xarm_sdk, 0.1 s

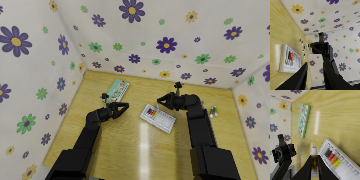R 490 -107 102, 33 75 -57, 0 -61 -80, 11. L 458 66 115, 37 -93 7, -16 1 99, 29. Base. Camera 214 28 678, 51 -1 -86, 0 -100 1
right.set_servo_cartesian([490.3, -107.1, 102.3, -125.8, -11.4, -15.7])
right.set_gripper_position(94)
left.set_servo_cartesian([458.3, 65.9, 114.8, 86.1, -8.5, 22.2])
left.set_gripper_position(247)
base.move(0.0, 0.0, 0.0)

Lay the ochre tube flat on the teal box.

right.set_servo_cartesian([486.7, -78.3, 105.9, -117.0, -11.1, -14.8])
right.set_gripper_position(0)
left.set_gripper_position(250)
base.move(-0.3, -0.1, 0.0)
